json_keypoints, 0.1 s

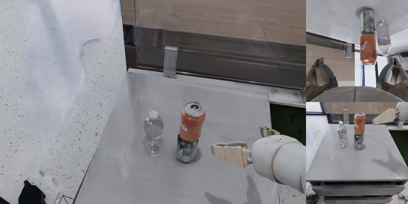R 549 -131 252, 63 44 -64, -57 82 0, 115. Camera 162 5 803, 64 12 -76, 20 -98 1
{"arm": {"points": [473.4, -183.5, 328.6, 587.7, -186.7, 251.9, 511.1, -75.2, 252.2]}}

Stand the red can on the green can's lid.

{"done": true}
